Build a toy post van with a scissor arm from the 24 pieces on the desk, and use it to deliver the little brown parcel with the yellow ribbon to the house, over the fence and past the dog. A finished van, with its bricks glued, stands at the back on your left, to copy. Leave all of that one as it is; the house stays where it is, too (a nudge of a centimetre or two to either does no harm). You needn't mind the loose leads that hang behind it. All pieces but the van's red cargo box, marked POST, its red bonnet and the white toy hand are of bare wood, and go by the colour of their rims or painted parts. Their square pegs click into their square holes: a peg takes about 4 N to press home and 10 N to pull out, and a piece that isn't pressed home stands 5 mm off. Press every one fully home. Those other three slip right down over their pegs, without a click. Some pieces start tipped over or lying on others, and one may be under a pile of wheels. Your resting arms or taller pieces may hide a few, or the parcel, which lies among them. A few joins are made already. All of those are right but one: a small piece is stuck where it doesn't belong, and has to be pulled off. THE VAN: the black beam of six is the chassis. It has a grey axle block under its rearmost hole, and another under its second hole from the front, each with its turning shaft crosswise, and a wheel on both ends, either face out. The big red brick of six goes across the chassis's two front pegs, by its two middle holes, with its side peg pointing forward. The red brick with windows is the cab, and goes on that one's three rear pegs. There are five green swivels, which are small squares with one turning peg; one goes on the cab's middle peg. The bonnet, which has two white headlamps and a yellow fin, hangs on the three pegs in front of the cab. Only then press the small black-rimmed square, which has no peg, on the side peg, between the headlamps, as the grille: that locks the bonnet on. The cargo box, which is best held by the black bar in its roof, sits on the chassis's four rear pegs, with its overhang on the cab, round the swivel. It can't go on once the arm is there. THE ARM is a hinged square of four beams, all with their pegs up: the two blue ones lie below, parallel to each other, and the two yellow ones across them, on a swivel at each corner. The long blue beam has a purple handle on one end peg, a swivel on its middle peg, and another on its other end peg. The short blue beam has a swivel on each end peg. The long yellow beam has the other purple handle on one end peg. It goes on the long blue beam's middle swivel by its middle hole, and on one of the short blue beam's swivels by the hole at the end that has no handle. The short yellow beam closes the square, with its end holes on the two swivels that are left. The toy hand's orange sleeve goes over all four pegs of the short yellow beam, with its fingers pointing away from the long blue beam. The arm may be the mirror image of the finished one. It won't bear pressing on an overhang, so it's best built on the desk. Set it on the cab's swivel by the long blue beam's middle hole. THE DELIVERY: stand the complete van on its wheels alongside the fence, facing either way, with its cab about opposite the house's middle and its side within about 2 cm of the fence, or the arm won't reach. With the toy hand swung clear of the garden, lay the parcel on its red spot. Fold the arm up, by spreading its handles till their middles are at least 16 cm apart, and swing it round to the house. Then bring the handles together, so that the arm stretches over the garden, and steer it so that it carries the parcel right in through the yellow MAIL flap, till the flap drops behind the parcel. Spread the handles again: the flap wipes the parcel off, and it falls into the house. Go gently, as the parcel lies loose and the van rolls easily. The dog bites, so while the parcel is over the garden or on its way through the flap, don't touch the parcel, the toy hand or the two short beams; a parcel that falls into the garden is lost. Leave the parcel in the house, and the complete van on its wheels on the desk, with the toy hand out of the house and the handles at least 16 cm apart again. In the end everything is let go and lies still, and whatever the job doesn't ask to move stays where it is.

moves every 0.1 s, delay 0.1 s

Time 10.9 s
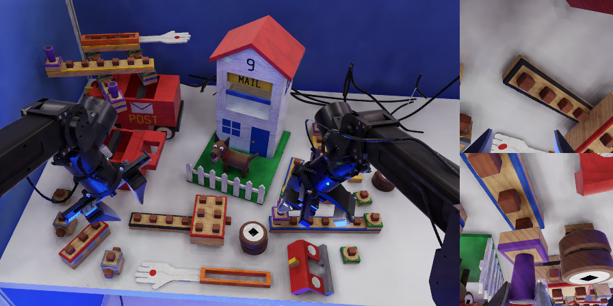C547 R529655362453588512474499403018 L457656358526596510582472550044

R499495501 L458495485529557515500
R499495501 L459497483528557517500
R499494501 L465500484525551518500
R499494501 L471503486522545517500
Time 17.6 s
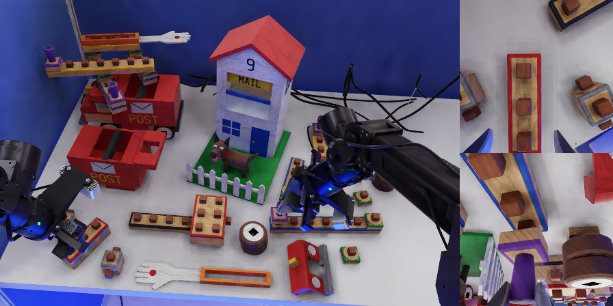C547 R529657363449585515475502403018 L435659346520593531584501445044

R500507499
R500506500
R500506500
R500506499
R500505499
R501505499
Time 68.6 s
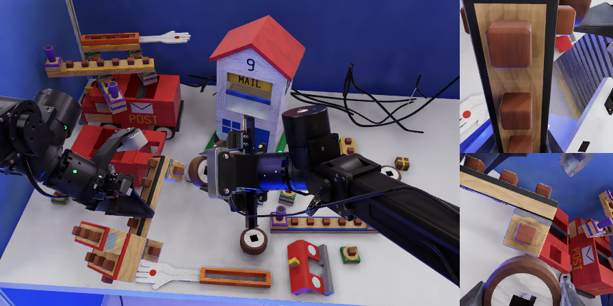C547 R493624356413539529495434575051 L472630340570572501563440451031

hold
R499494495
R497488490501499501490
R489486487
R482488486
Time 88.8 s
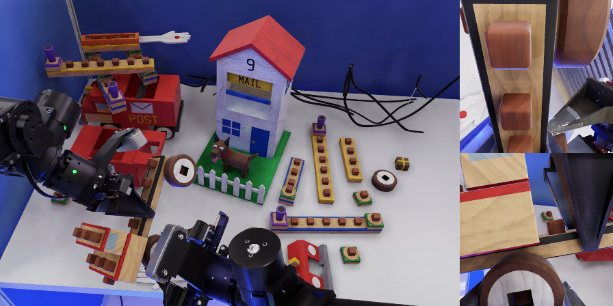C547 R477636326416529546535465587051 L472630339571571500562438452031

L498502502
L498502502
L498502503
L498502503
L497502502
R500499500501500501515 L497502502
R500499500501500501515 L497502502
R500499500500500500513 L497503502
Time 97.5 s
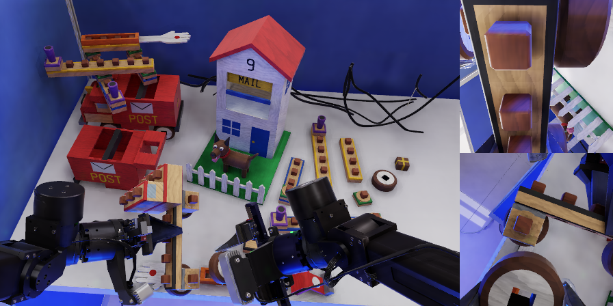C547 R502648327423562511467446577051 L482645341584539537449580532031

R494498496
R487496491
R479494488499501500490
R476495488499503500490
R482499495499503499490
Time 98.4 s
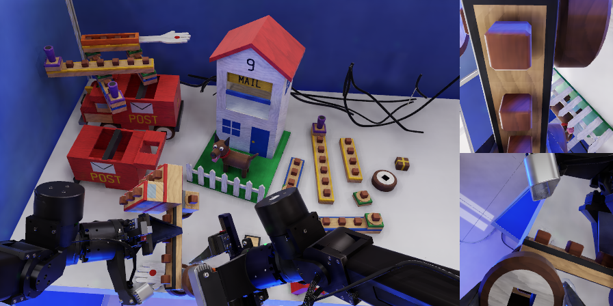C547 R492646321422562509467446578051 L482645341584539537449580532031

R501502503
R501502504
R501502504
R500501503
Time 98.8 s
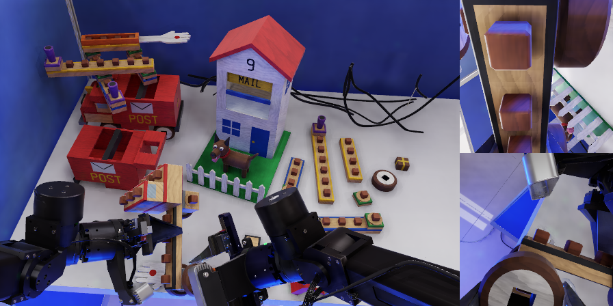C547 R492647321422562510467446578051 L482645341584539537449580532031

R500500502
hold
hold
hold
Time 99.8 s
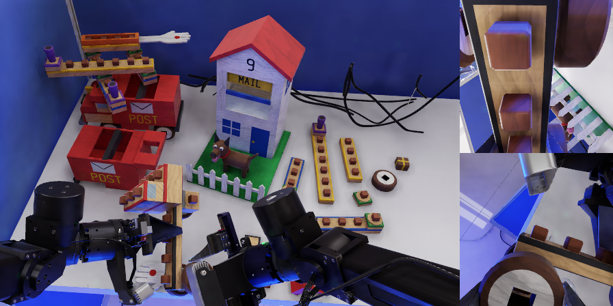C547 R492648322423563511468447578051 L482645341584539537449580532031

R499501500
hold
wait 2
R499502500 L502498498500501499490
R499505501500501499490 L503496497500502498490
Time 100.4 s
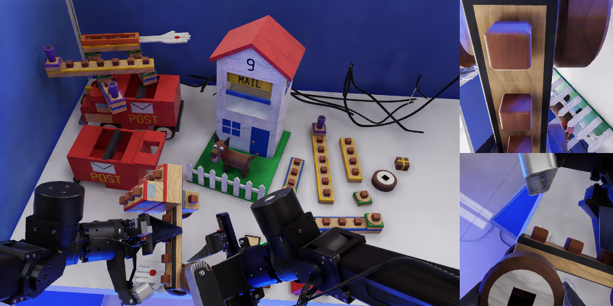C547 R491648322423563511468446578051 L482645341584539538449580532031

R499507502 L504494496500503497490
R500508502 L506493494499504496490
R501507501 L506493494499504496490
R502506500 L507493494499505496490
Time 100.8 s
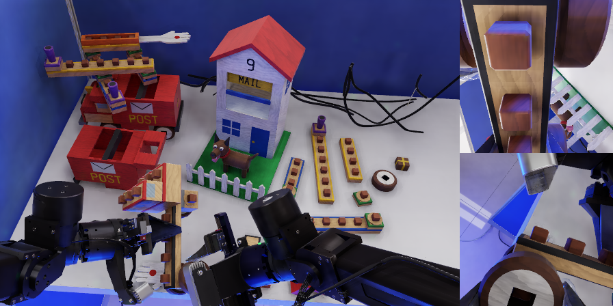C547 R491649323423562512468446578051 L481645341584539538449579532031

R502505500 L507492494499505496490
R502505500 L507492493499505496490
R502505500 L507493493499505496490
R502505500 L507493494499505496490
R502504500 L507493494499504496490
R502504501 L506493495499504497490
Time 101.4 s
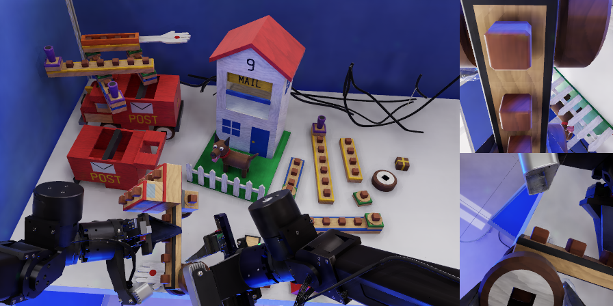C547 R491649323422562511468446578051 L482645341585538537450580533031

R502503500 L505495495500503497490
R502503500 L505495495500503497490
R501500500 L502499498500501499490
R500496499499500500490 L499503500500499502490
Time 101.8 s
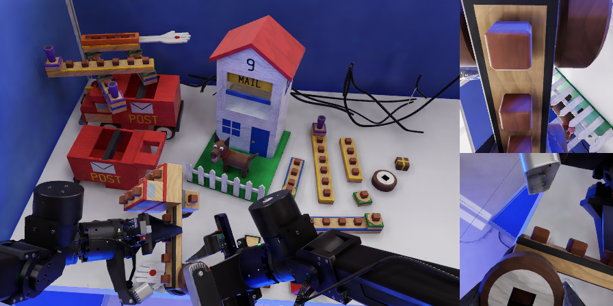C547 R491649323422562511468446578051 L482645341585538537450580533031

R501497499 L498504500
L498503501
L498503501
L498503501
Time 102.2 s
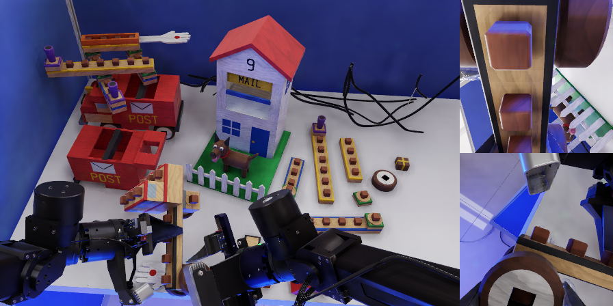C547 R491649323423562511468447578051 L482645341585538537450580533031

L498503501
L497503501
L497503502
L497504502
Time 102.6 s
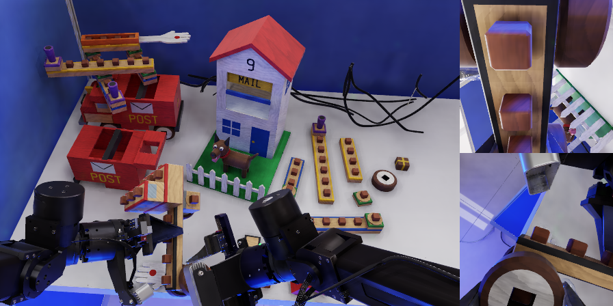C547 R491649322423562510468447578051 L482645340585538537450580532031

L498503502
R500499501501500500515 L498503502
R499499501501500500515 L498503502
R499499501501500500513 L498503502
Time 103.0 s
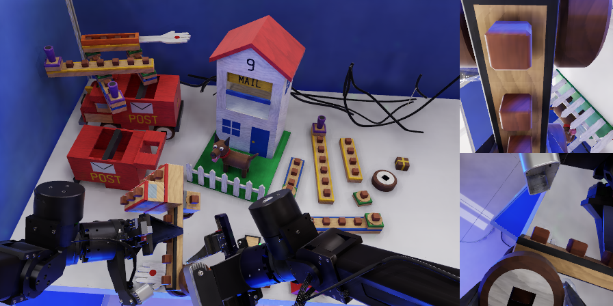C547 R491649323423563511468447578057 L483645340586538535451581533031

R498498498 L494505506501496502490
R498498498 L493505507501496502490
R498498498 L495504506500496502490
R498498498 L497504504500497502490
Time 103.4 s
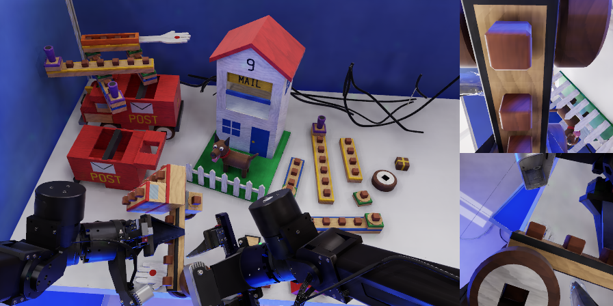C547 R491649323423563512468447578065 L483644340586537536451580534031

R505494497 L498503502
R511490497 L499502500
R518487500498502500500 L500502499
R523489502496504498500
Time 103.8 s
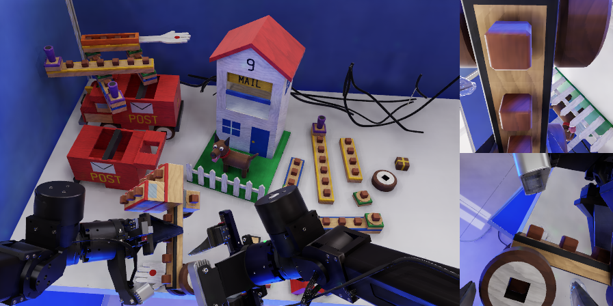C547 R493646323422562512469446578065 L482645341584538538449579533031

R525496520489516496500
R526502537483527494500
R532510552477540493500
R538515556474546492500
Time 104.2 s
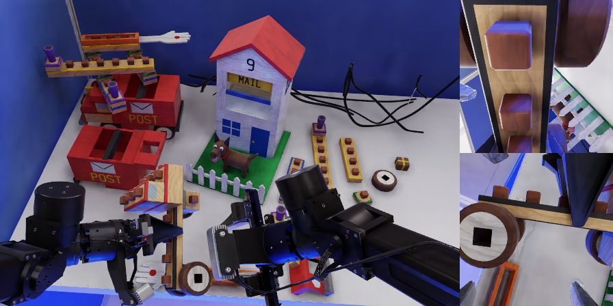C547 R502644333429567520487458590065 L482645341584539538449579533031

R544516557475550494500
R547516554476551495500
R552516550478553497500
R554515547480553498500
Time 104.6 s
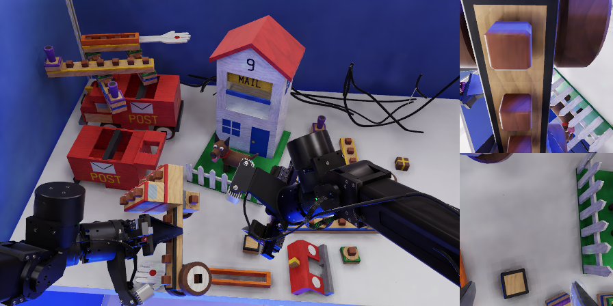C547 R517648355451579536542485590065 L482645341584539538449579533031

R558515543484554499500
R561514540486555499500
R564513535489555500500
R566512532491555500500
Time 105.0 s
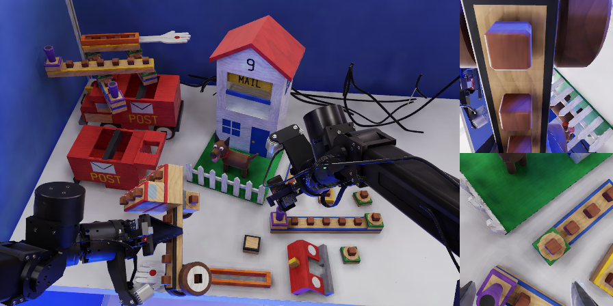C547 R537653372479587544589498546065 L482645341584539538449579533031

R568512526494556500500
R569512522496556499500
R571510517499555498500
R573509514502555498500
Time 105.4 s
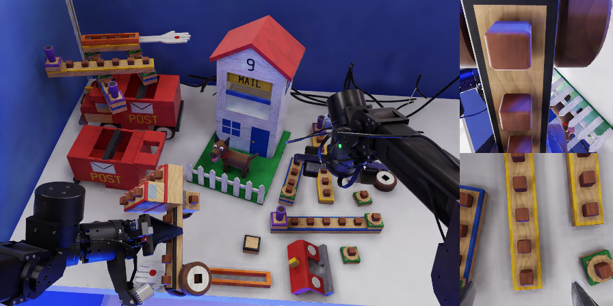C547 R561657383509590542598500480065 L482645341584539538449579533031

R568509509504549497500
R561508505504543496500
R540509502503527497500
R524510500501515497500
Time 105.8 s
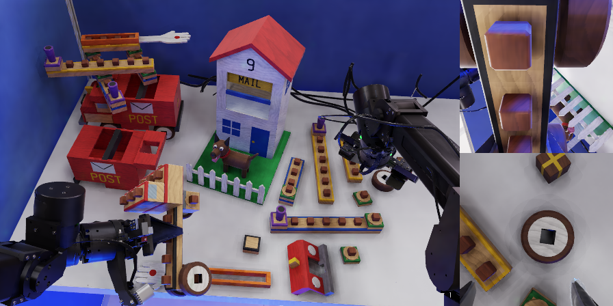C547 R584660388532588535571501430065 L482645341584539538449579533031

R510506499500506497500
R507502499500503497500
R506499499500502497500
R505499498499501497500
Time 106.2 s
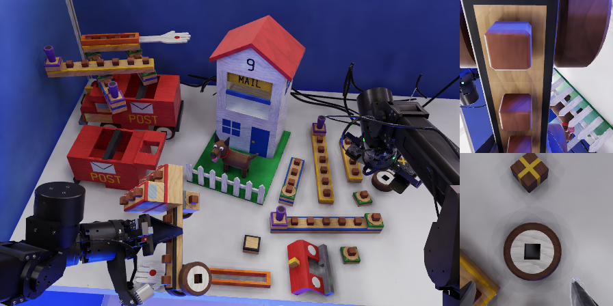C547 R587662389535588533566502425065 L482645341584539538449579533031

R505499497499501497500
R505499497499501497500
R504500498
R502500498
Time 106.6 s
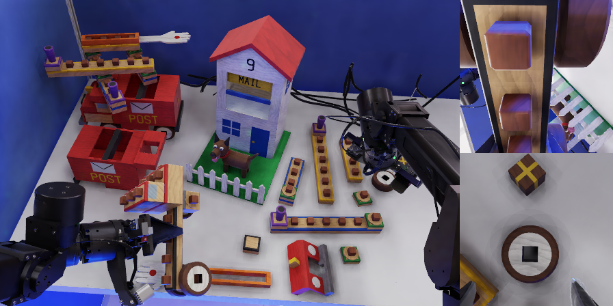C547 R587662389537587533565501424065 L482645341584539538449579533031

hold
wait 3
R504507503
R508514505
R510521509
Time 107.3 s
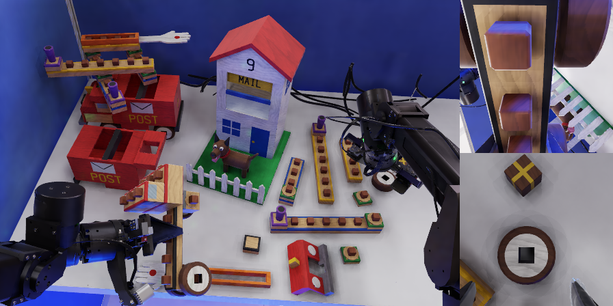C547 R588663389538587532565500424065 L482645341584539538449579533031

R511525510
R508520510
R505513509
R501505507501499501460
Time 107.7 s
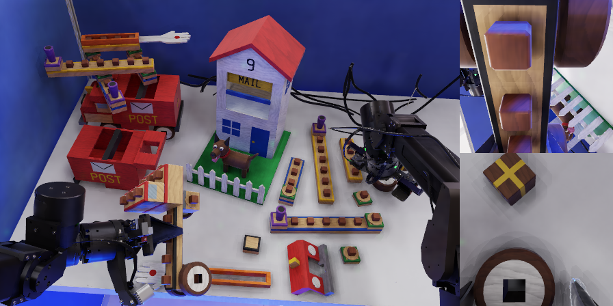C547 R592672391539587530564498423065 L482645341584539538449579533031

R499501505501499501460
R498500503501500501460
R498500502501500501460
R498501502501500501460
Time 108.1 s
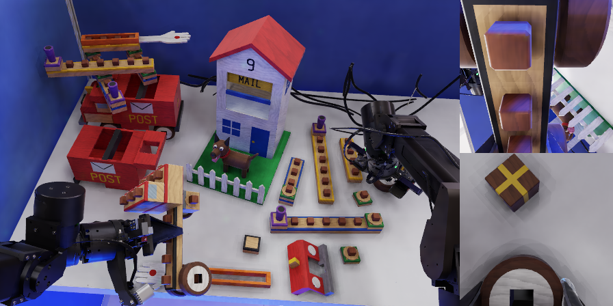C547 R593672392539587531564499424051 L482645341584539538449579533031

R499501502500499501460
R499500502
hold
hold
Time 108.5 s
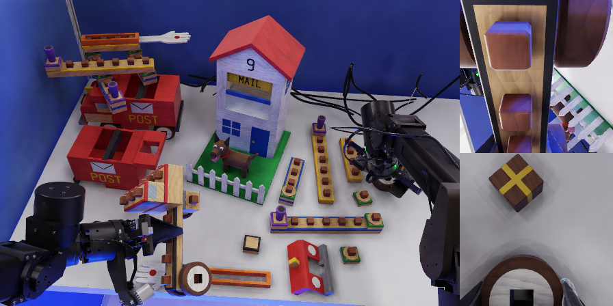C547 R593672392538587532565500424051 L482645341584539538449579533031

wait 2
R500492500
R500485500
R494479500500496501490
R487476500499491502490
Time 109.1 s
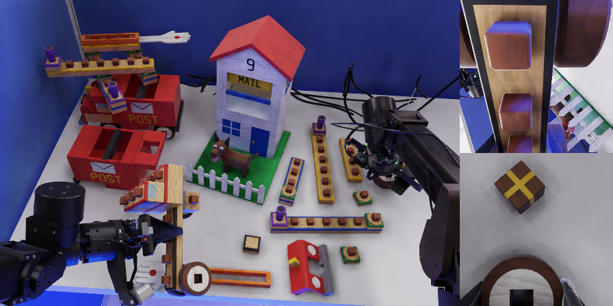C547 R592670392537587531565499424051 L482645341584539538449579533031

R465477501499475504490
R444479503499461506490
R428483502501450507490
R425484499503447506490
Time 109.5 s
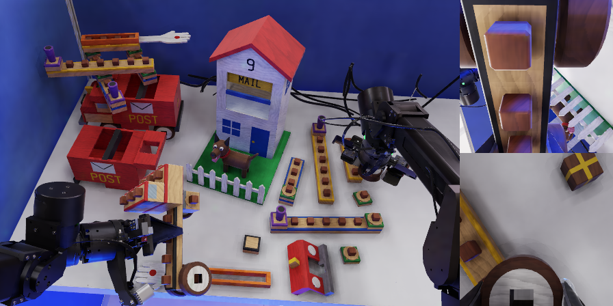C547 R579664392520590538587503450051 L482645341584539538449579533031

R427481494507446505490
R428478491511446504490
R429476485515446504490
R430475481517446504490
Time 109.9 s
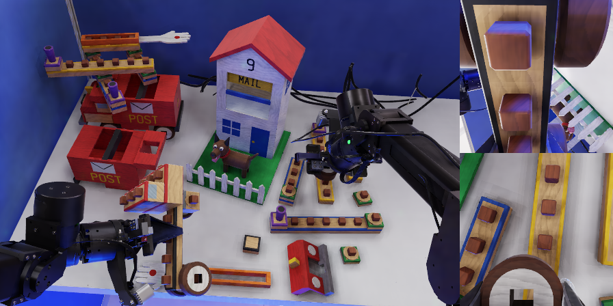C547 R552659388484588545598511514051 L482645341584539538449579533031

R433473476521447504490
R435472471523448505490
R438470466526449505490
R440468461529450506490
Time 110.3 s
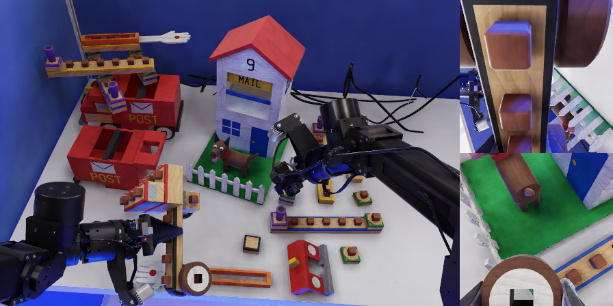C547 R529651377450576542569505573051 L482645341584539538449579533031

R445468455531451508490
R449467452533453509490
R459471456530460509490
R466475461527466509490
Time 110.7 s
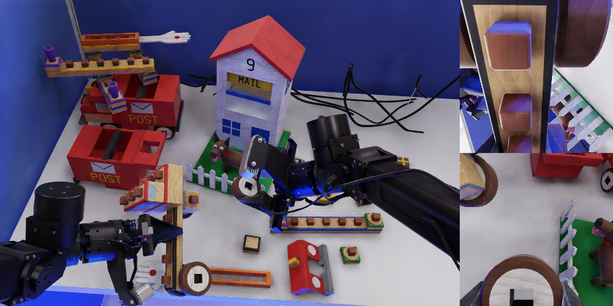C547 R510642361423558527518478596051 L482645341584539538449579533031

R478486476518478507490
R485494487511488505490
R492497495505495503490
R495497497502497503490
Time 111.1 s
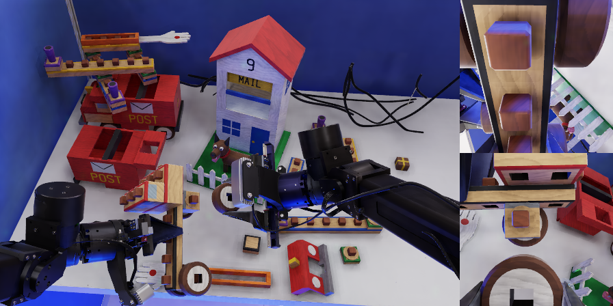C547 R503639354414548519497460591051 L482645341584539538449579533031

R497496497501498503490
R497496497500498502490
R498497497
R498496497
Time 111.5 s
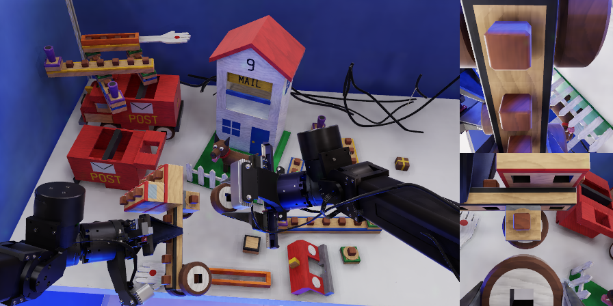C547 R502638353414547518497459591051 L482645341584539538449579533031

R498497498
R498498499
R499498499
hold
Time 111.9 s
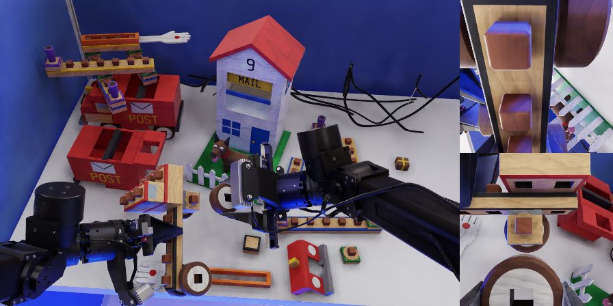C547 R502638353413547517496459591051 L482645341584539538449579533031

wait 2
R493495498
R487491495500499501490
R479488494
R476486494
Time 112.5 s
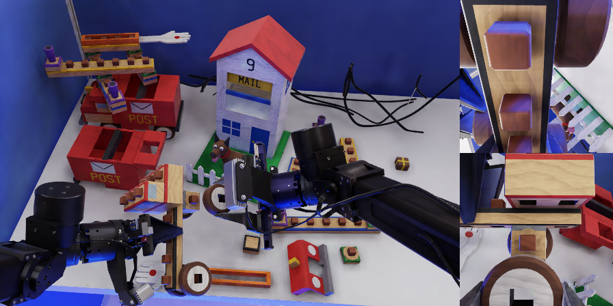C547 R498636351412546515494459591051 L482645341584539538449579533031

R481490498
R489496502
R497501504
R500502505
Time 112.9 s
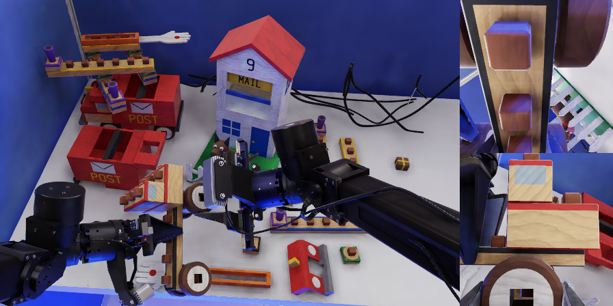C547 R491632349412545515494459591051 L482645341584539538449579533031

R501502504
R501502503
R501503503
R501503503
R501502503
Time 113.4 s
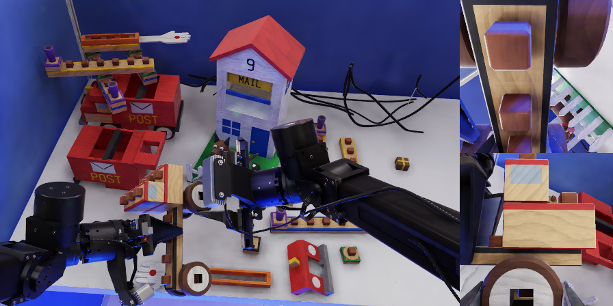C547 R491632350412545516495459591051 L482645341584539538449579533031

R500502502
hold
hold
hold
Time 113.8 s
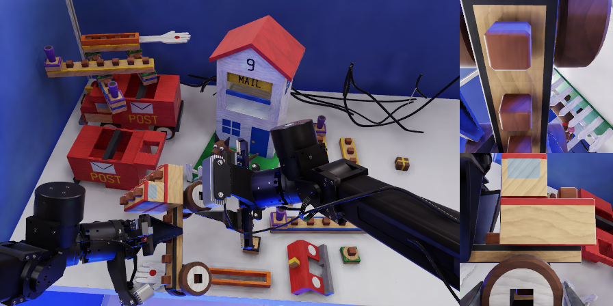C547 R491633350413546516495459591051 L482645341584539538449579533031

hold
R499501500501500501490
R499502501
R498504501
R497505500
R497505500
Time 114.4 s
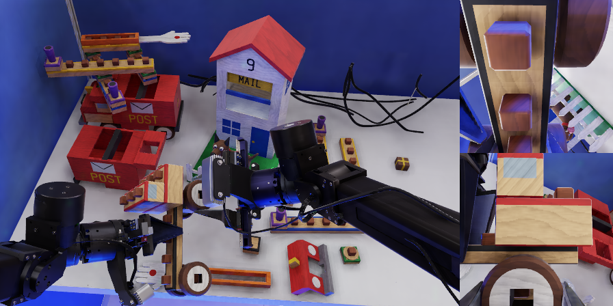C547 R491633351412545517496458590051 L482645341584539538449579533031

R498504500
R499503500
hold
hold
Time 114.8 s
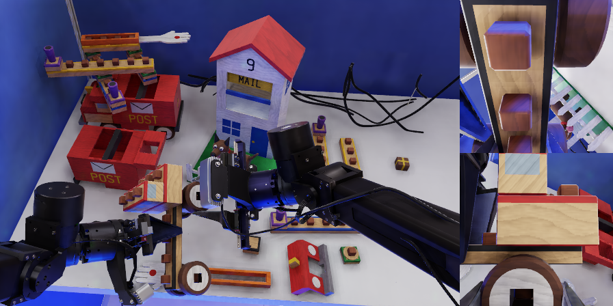C547 R490634351412545517496458591051 L482645341584539538448579532031

hold
R500504500 L502496499501502498490
R499507501499500499490 L504493498502504497490
R500510501498501498490 L505490498504505497490
R500511501498502497490 L507488497504506496490
R501509501498502498490 L507487496504506496490
